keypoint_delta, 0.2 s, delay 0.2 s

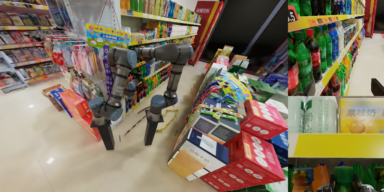R -123 276 1216, -78 -27 57, 59 0 81, 33. L 2 573 1042, 28 21 94, 96 0 -28, 88. Camera 1346, 6 63 77, 100 -9 0

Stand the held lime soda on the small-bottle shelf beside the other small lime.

R499501501490500486510500514 L500500500500500500500500500
